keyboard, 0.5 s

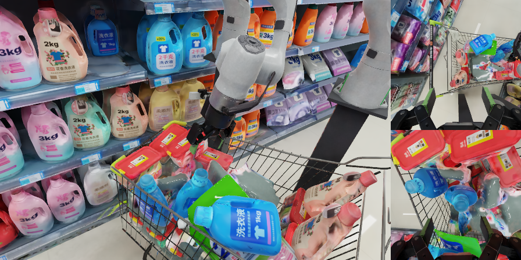R 70 512 572, -22 98 2, 84 18 52, 88. L 520 49 504, -27 88 -40, -84 -2 54, 88. Camera 1454, 5 61 79, 100 -8 0

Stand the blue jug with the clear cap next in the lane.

R> d10 f7 s13 k2 l1
